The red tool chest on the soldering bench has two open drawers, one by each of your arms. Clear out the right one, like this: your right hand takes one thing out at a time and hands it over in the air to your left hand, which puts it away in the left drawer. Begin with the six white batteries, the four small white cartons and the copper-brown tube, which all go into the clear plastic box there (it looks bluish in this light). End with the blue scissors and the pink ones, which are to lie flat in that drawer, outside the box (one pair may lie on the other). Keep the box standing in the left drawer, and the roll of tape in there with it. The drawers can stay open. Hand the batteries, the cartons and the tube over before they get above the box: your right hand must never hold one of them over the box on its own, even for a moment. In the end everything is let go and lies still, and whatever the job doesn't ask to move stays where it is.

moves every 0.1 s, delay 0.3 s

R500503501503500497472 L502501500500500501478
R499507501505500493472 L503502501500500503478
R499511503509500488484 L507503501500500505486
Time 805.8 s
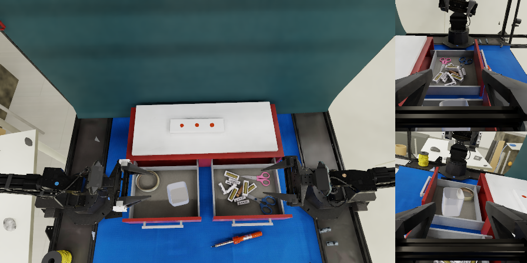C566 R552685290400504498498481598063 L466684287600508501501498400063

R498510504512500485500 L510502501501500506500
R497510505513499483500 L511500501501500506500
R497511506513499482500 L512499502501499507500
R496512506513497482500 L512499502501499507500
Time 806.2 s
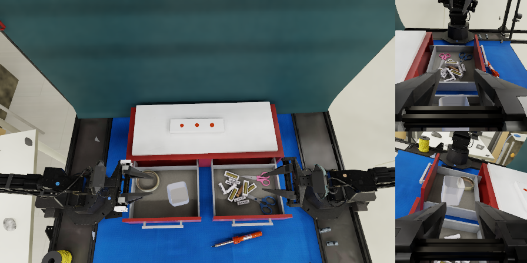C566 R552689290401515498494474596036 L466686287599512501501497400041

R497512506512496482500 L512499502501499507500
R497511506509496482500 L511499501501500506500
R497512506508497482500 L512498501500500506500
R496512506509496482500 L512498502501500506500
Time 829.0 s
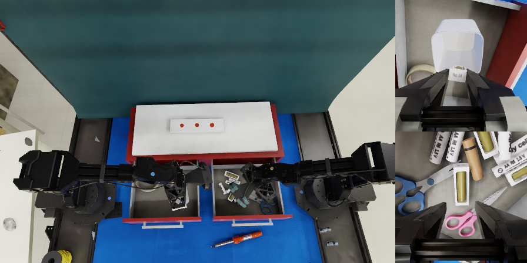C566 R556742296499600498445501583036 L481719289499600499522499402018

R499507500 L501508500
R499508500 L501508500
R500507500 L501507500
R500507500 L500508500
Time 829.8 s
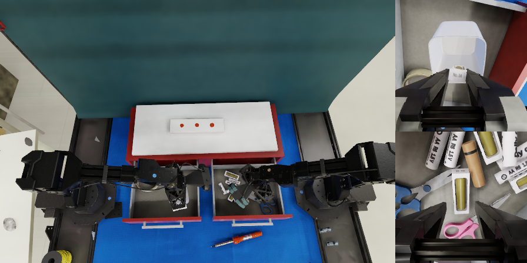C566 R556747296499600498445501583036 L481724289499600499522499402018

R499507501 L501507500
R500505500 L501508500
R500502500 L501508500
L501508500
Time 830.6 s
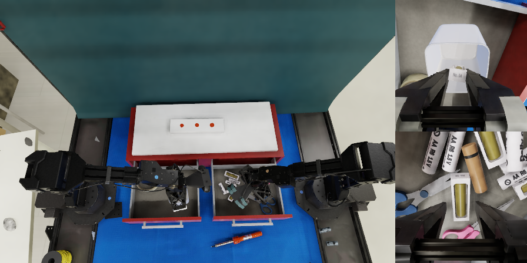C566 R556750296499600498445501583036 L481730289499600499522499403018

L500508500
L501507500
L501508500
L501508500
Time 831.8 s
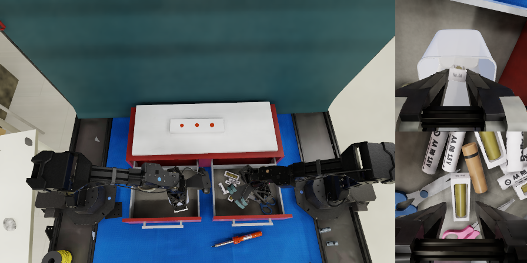C566 R556750296499600498445501583036 L481737289499600499522499403018

hold
R500500500500500501472 L500500500500501499514
R500500500501499501472 L500500500500501499507
R499499501501500501484
R499499500500500500489
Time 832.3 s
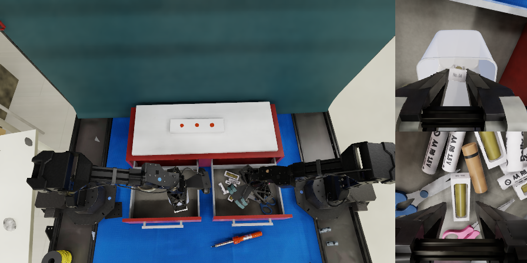C566 R556750296499600498445501583030 L481738289499600499522499403019

R499500500500500500490
R499500500500500500490
R499500500
hold
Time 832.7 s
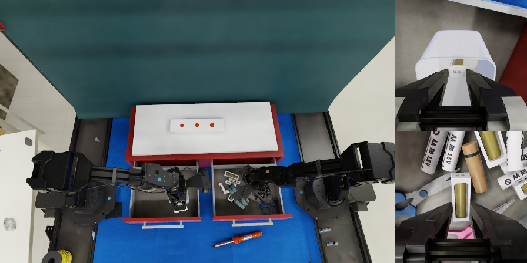C566 R556750297499600498444501583019 L481738289499600499522499403021

R499490500 L500489500
R499480500 L500479500
R490465498501503506490 L505461500501501495500
R480455497501506512490 L512446499501502490500
R473455496501508518490 L520448499501503483500
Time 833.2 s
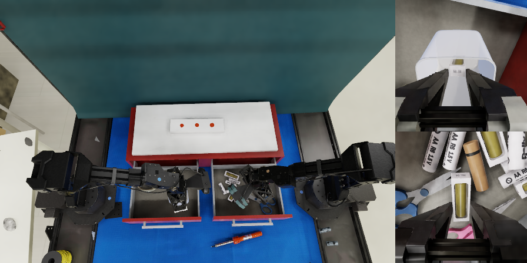C566 R557749296500600498444501583019 L480737289498600499522499403021

R470460495500509520490 L524455498500505478500
R467465494499510522490 L527463497501505476500
R466466494499511522490 L528467497501505475500
R466466494498511522490 L525471497501505476500
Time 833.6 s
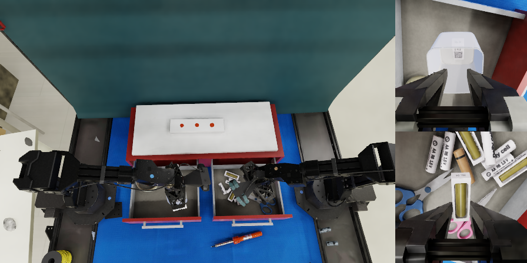C566 R553738296489599499451495587019 L482726290505600500522499402024

R466466494497510522490 L525472496502506476500
R467466494496509522490 L525471496502505476500
R466466494495509523490 L524472495502505476500
R466465493494509523490 L524472495503505476500
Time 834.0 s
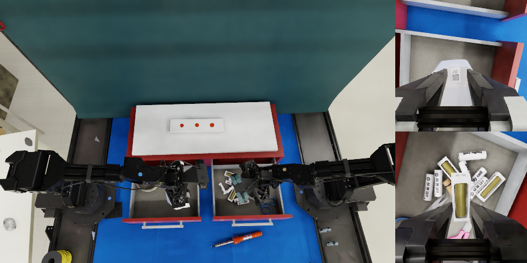C566 R542727294463593501468487594019 L492715290536593501515496401024

R467465493493509523490 L524471494503505476500
R467464493492508523490 L524470493503505476500
R467464493492508522490 L524471493503505476500
R467463493491507523490 L524470493504505475500
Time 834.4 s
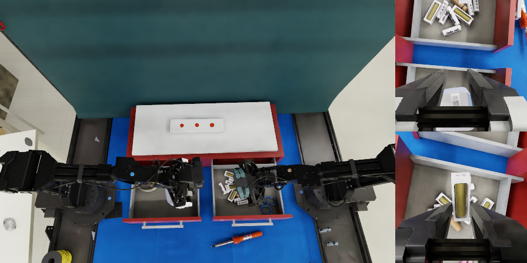C566 R532718292442581500483487598019 L501707291559581503510496401024

R467463493491507523490 L524470494504505475500
R477473495494504516490 L516478493503504483500
R487484496498501508490 L507486494501502491500
R493493497500499503490 L502493494500501497500
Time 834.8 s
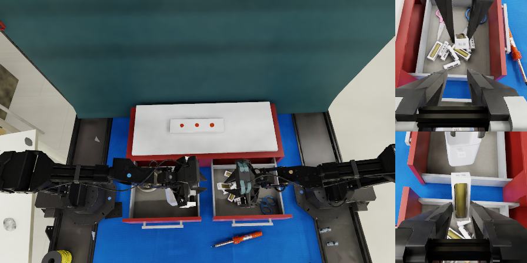C566 R523708290424565500496496600019 L509699291579562503505499400024

R494494497 L501495494
R495496497 L501494494
R495496498 L501494494
R496497498 L501495494
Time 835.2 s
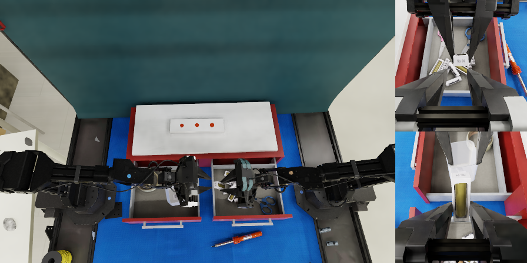C566 R520704290419558499499500600019 L512696291584554504504500400024

R497497499 L501496497
L501496499
L501497500
L501497500
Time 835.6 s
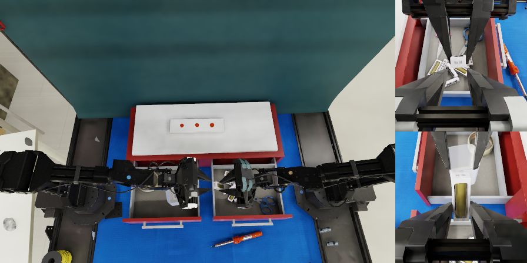C566 R519703289418557499499500600019 L512696289584553503503500400024

L501498500
L501498500
L501498500
hold
L500498500
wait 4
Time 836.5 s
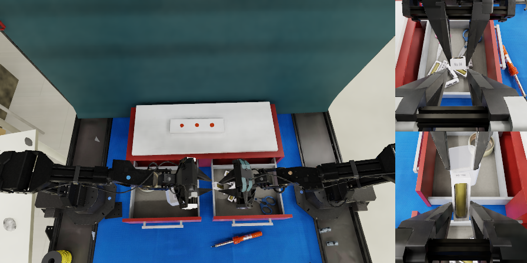C566 R518703289418557499498500600019 L512695289585553503503500400024

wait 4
L503502500500500500508
L506503500500500500508
L506504499500501500505
L507507499
L508510500
L508510501
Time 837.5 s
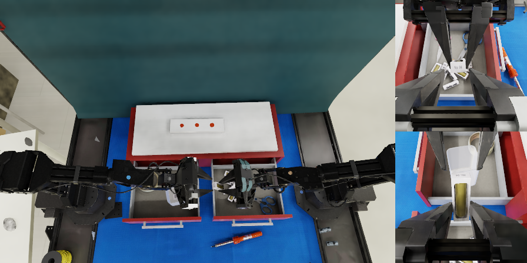C566 R518703289418557499498500600019 L513694289586552503503500400031

L508509501
L508509501
L507509501
L505507501
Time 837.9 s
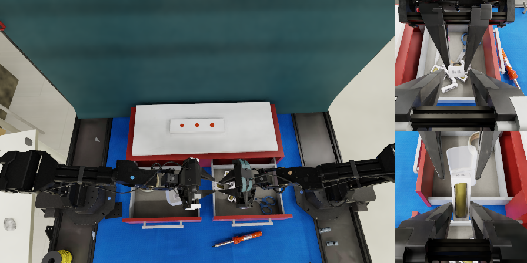C566 R518703289418557499498500600019 L515695289586552502502500400031

L503506501
L502505501
L501505501
L501504501
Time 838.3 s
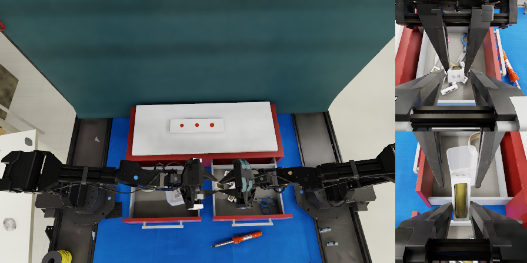C566 R518703289418557499498500600019 L517696289586552502502500400031

L500503501
hold
hold
hold
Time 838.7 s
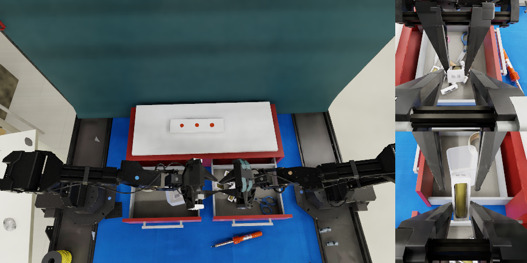C566 R518703289418557499498500600019 L517697289585552502502500400031

L500500500500500500477
L500500500500500500477
L500500500500500500487
L500500500500500500491
L500500500500500500491
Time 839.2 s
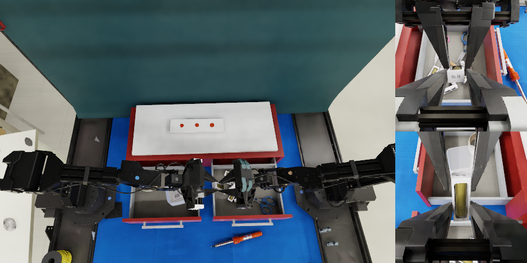C566 R518703289418557499498500600019 L517697289585552502502500400020

L500500500500500500491
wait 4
R500500500500500500514
R500500501500500500508
R500500500500500500505
hold
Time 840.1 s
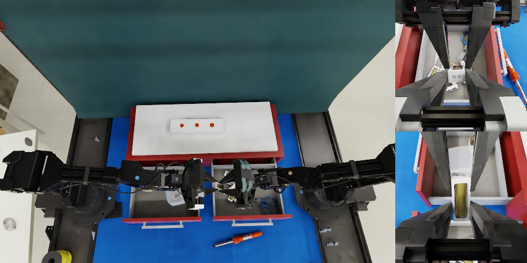C566 R518703289418557499498500600020 L517697289585552502502500400018

hold
hold
hold
R505503500500500499500 L496498500
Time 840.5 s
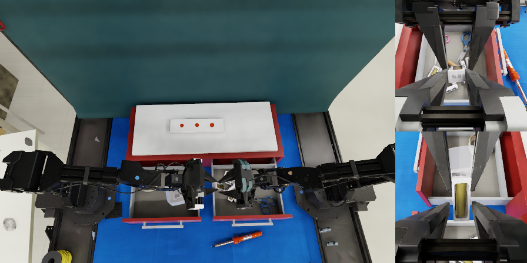C566 R518703289418557499498500600027 L517697289585552502502500400018

R510507501501499498500 L491496500500500501490
R516513502505496493500 L483499501499499508490
R521517503509494488500 L476502501498498513490
R521518505511492484500 L474505502497497517490
R521519506512491483500 L476503502497497517490
R519516506511490484500 L478502501497497517490
R517513506510490484500 L478502502497496516490
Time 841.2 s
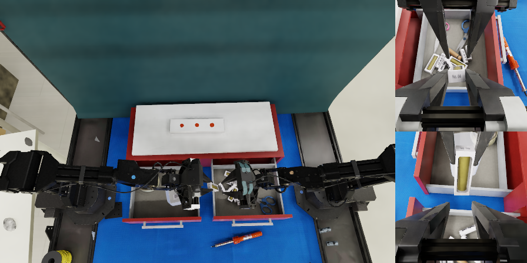C566 R522706289422562498494495600027 L513699289581559502503499400018

R516514506509490484500 L478502503497495516490
R516516506508489483500 L478503503497495517490
R516517506508488483500 L478503503497496517490
R516517505507488483500 L479505504498496517490
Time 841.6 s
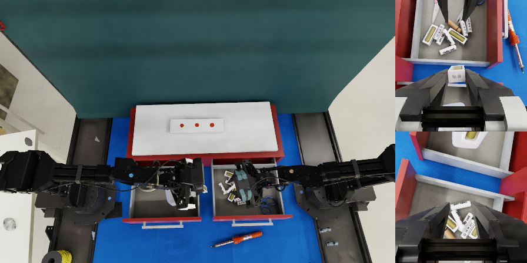C566 R529712291437578499477482596027 L504702289564577501507496400018

R517517505506488483500 L479507505498495518490
R517516505505488483500 L479509505498494518490
R517516505505487483500 L478508505498494518490
R517516505504487483500 L478508505498494518490
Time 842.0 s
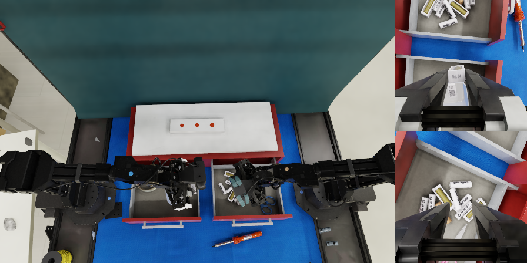C566 R534718292454589500458478588027 L497703288547588501512495401018

R517516505503487483500 L478509505499494519490
R517517505502487482500 L479509505499494518490
R517520505501486482500 L478510505499494518490
R517521505500486483500 L479511506499494518490
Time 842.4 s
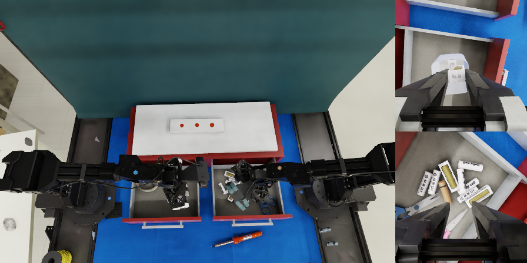C566 R540723294472596500441483579027 L490706289528596500518495402018

R513515504500492488500 L485508505500495512490
R508514502500496493500 L491508504500496507490
R505514501500498496500 L495509503500497504490
R505515501499498497500 L494511503500498504490
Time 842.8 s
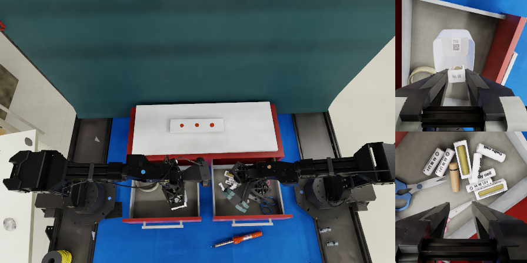C566 R545729295491600499426494567027 L483709289508600500524498403018

R506515500499498497500 L494512503500498504490
R507514500499498497500 L493512503500498504490
R508513500499499497500 L493511503500498504490
R508513500499499497500 L493511503500497504490
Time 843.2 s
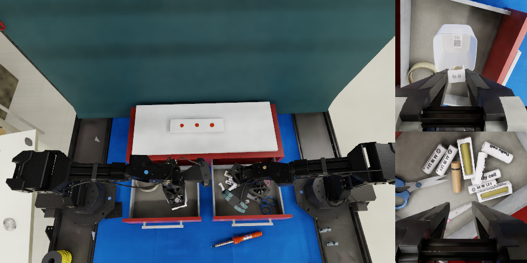C566 R545733296495600499424496565027 L482711289504600500525498403018

R508513500499499496500 L493510503500497504490
R508512500499499496500 L493510504500498503490
R508509500 L494508504500498503490
R508506500 L495505503
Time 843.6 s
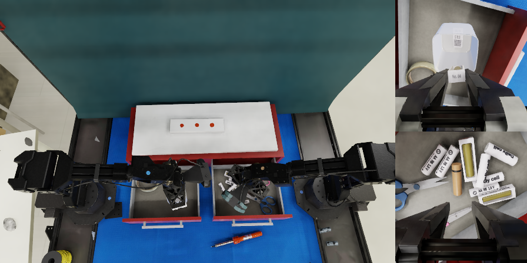C566 R545736296496600499423497563027 L481714289502600499526499403018

R508504500 L495504503
R507504499 L494503503
R507504499 L494503503
R505502500 L495503502
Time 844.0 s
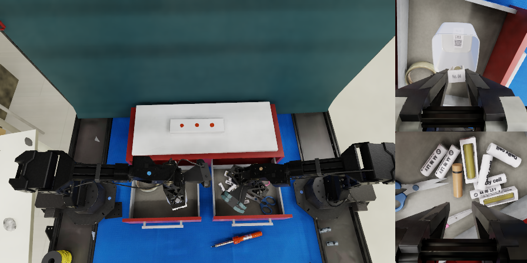C566 R545738296497600499422498563027 L481715289502600499527499404018

R503501501 L497502501
R502501500
hold
hold
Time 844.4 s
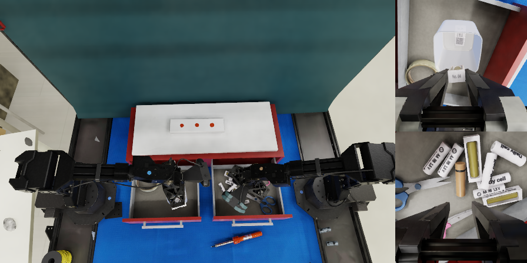C566 R547738296498600498422500563027 L480716290500600499528499404018

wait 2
R500502500501501501495 L500502500500501500490
R499505500501501501495 L500505499500503500490
R499506500 L500507499
R498506499 L500508499500503499490
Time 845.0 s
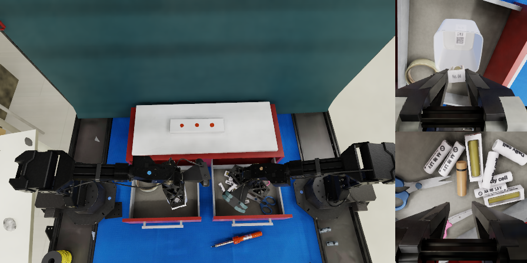C566 R547739296499600498422500563026 L480716290499600499528500404018

R498506500 L500509499500503500490
R499506500 L500508498500503500490
R499507500 L500507498
R499507499 L500509498
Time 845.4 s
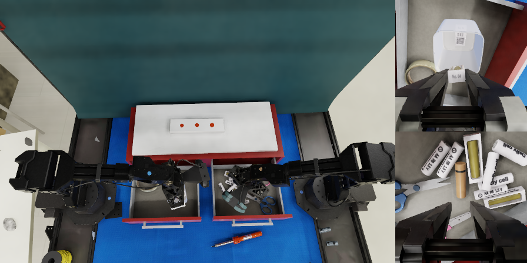C566 R547741296498600499423500563022 L479718290500600499527500404018

R499507499 L501508498
R500507499 L501508498
R501508499 L501509498
R500506499 L500508498
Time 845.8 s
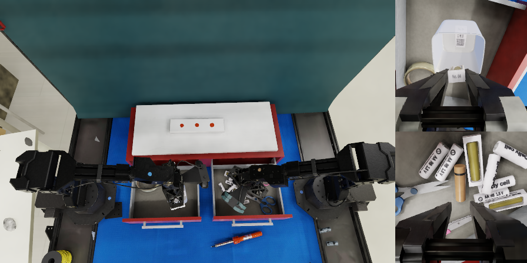C566 R547743296499600499423500563022 L479721290500600499526500403018

R500507499 L500508498
R500507499 L500509498
R499506499 L501508498
R500506499 L501508498
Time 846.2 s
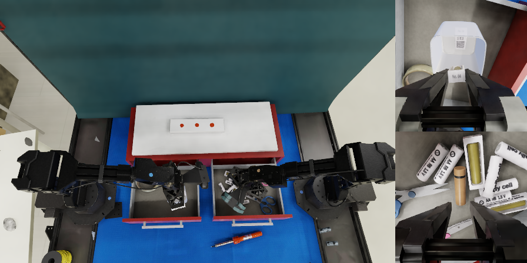C566 R547745296498600499423500563022 L479723290500600499526500403018

R499507499 L501509498
R500507499 L501508498
R500506499 L500508499
R500507499 L500508498
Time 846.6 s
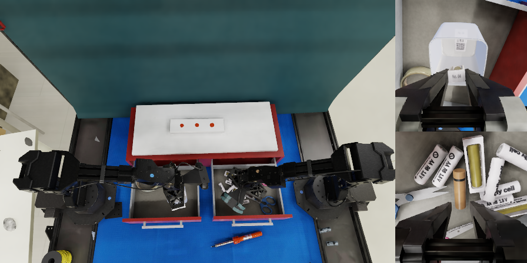C566 R547748296498600499423500563022 L479725290500600499526500403018

R500507499 L500508499
R500504499 L500509498
L501509498
L501508498
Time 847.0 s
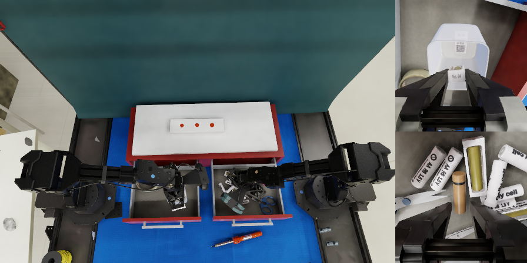C566 R547750296499600499423499564022 L479728290500600500526500403018

L500508498
L500509498
L500508498
L500508498
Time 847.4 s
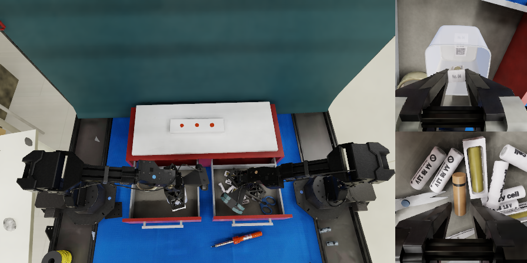C566 R547751296498600499423499564022 L479730290500600500526500403018

L500508498
L500508498
L500508498
L501508498
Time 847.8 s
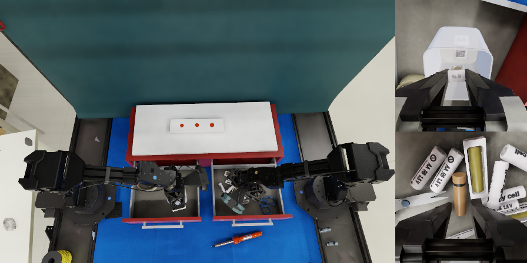C566 R547751296498600499423499563022 L479733290500600500526500403018

L500508498
L501505498
L500503498
L501501498
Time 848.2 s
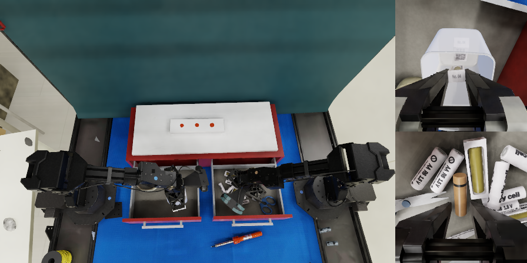C566 R547751296498600499423499563022 L479735290500600500526500403018

L500502497
L500502498
L500501498
hold
hold
